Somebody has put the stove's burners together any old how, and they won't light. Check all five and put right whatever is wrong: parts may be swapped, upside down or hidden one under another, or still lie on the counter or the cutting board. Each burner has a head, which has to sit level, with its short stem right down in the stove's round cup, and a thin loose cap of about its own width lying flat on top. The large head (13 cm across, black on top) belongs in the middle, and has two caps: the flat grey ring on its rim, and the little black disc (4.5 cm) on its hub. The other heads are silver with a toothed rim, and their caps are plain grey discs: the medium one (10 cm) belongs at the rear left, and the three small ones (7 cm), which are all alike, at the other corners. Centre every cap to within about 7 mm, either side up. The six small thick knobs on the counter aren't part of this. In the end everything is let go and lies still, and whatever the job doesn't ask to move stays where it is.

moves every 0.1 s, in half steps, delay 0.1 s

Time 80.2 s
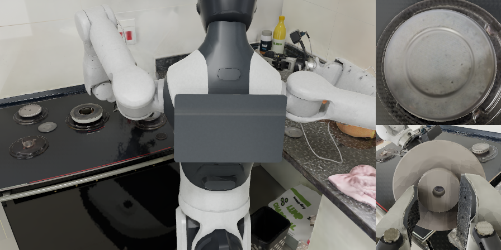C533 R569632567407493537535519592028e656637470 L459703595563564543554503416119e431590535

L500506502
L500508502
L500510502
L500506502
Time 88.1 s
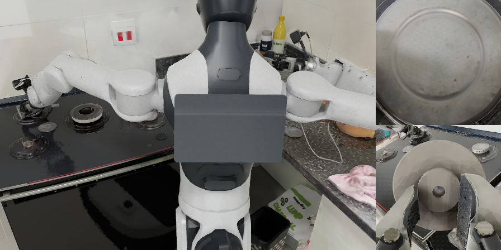C533 R569632567407493537535519592028e656637470 L327711605446564555573503568094e405624522

L500506502
L502506502
L502506502
L502504500e508500512
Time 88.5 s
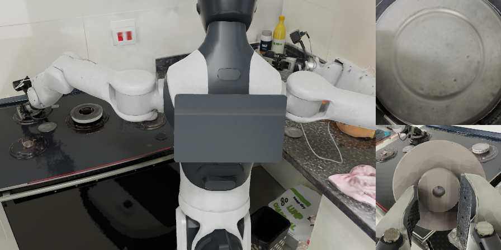C533 R569632567407493537535519592028e656637470 L327712605446564555573503568094e406625522

L502504500e506498511
L500500500500500500490
L500500500500500500490
hold
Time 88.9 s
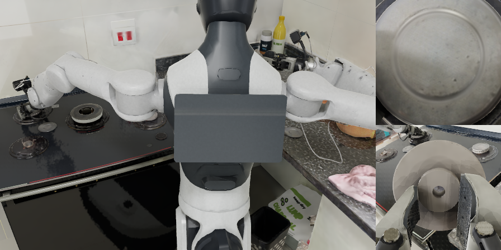C533 R569632567407493537535519592028e656637470 L327712606446563555573502568094e406625524

hold
L500502500500500500516
L500502500500500500516
L500488500500500500513
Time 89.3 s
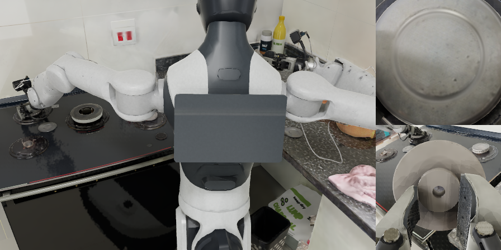C533 R569632567407493537535519592028e656637470 L327712606446563555573503568100e406625523

L502474500
L498450498500500500482
L498432498500500500482
L500420502500500500489
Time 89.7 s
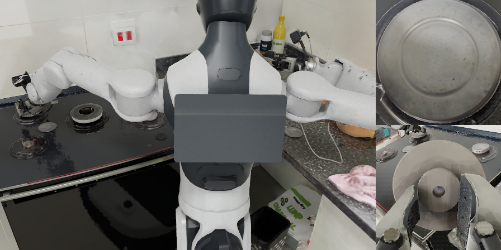C533 R569632567407493537535519592028e656637470 L327703605446563555573503568092e405618521

L502422502
L500454500
L498486500
L501502496
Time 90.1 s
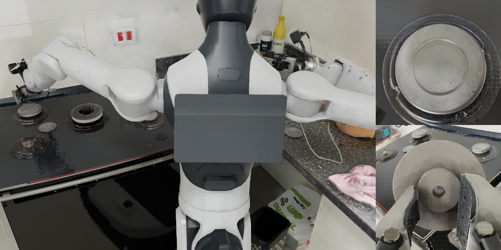C533 R569632567407493537535519592028e656637470 L327693606446563556573503568091e404611518

L501502496
hold
L498502498
hold
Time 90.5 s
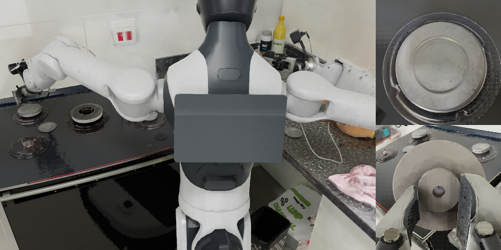C533 R569632567407493537535519592028e656637470 L327693606446563555573503568091e404611518

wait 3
L513502508500504500500e502498500
L550508531496516499500e505492507
L607514561492534499500e514484515
L664516585488552498500e521474522
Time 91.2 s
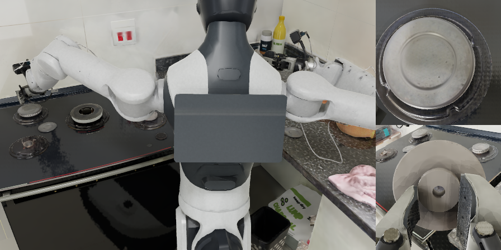C533 R569632567407493537535519592028e656637470 L334694609450565558579505562091e405610519

L714518589486566498500e528466527
L755518576482576499500e534458528
L786518551479586503500e538452527
L804514515479594503500e544448526
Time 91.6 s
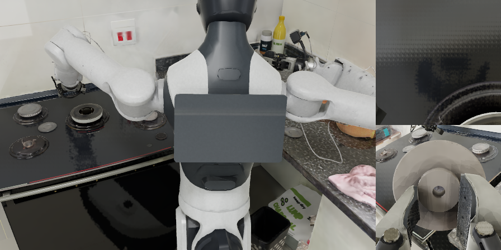C533 R569632567407493537535519592028e656637470 L387699626487574566599512507091e412602524

L806514469477600506500e549444523
L787514423476600510500e552442519
L760514382476598512500e553444513
L720514351475596514500e553446509
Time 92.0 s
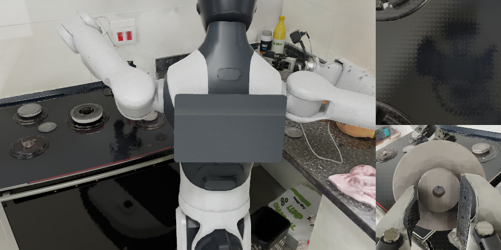C533 R569632567407493537535519592028e656637470 L439703615521584551582514444091e421592528

L674512335475590514500e552448505
L628512331475580516500e549454500
L586510342479570517500e543460497
L553506365484558513500e537468496
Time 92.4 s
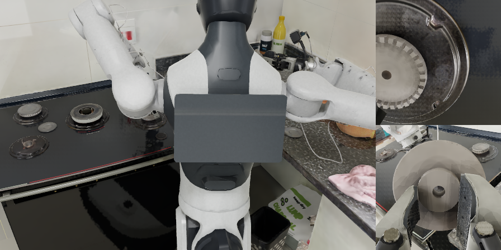C533 R569632567407493537535519592028e656637470 L472706582532593517531506405091e431583529

L531502400486540510500e527476495
L514500440491524507500e517486497
L506500477497510504500e508494499
L503500494
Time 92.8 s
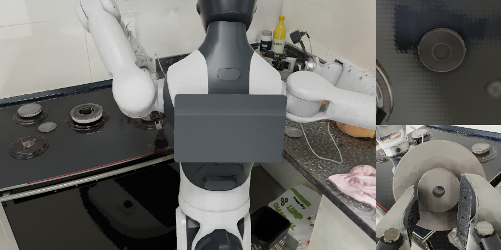C533 R569632567407493537535519592028e656637470 L477707564528596501506500400091e436578529

hold
hold
hold
L494504499502500500463
L484512501502500500463
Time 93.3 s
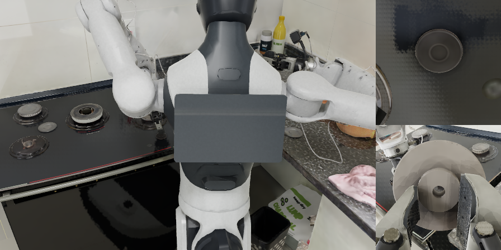C533 R569632567407493537535519592028e656637470 L477707564527596502505501400078e436579530

L486538500500500498476
L494560499500498500493
L497552495
L501534496
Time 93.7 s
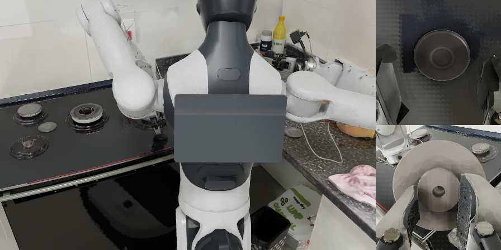C533 R569632567407493537535519592028e656637470 L475714564528596503505501400054e435583532

L500518500
L500510500
L500506500500500498460
L498506500500500500460
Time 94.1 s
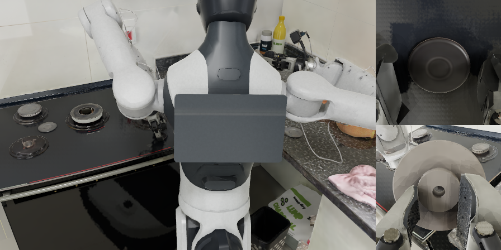C533 R569632567407493537535519592028e656637470 L475717564528596502505500400048e435585535

L496504501502500500460
L496502501500500500460
L496486501500500500460
L496472501500500500460
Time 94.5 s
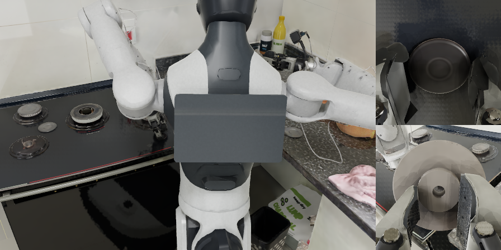C533 R569632567407493537535519592028e656637470 L475717564528596502505501400041e435585534

L498454502
L498440500
L498434502
L499434504
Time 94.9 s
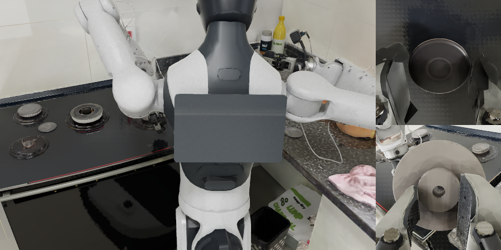C533 R569632567407493537535519592028e656637470 L475705563528596501505500400041e435578528

L499462504
L497488504
hold
hold
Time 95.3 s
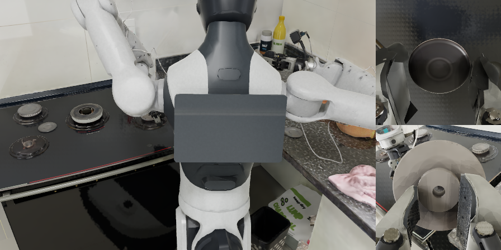C533 R569632567407493537535519592028e656637470 L475701564528596502505501400041e434575524

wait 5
L494500511500496500490e498502500
L475498542504482501490e487510502
L443498584506464501490e473522504
L410498612506448501490e461534505
L375500625506436501490e452544506
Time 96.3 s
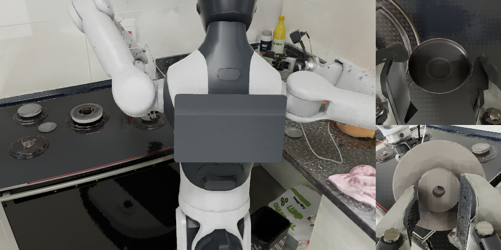C533 R569632567407493537535519592028e656637470 L464700578526596511528503404040e429579524

L344502619504428501490e447550501
L316504601502424500490e445554499
L300508576500424498490e448554493
L300510545498428498490e451554490
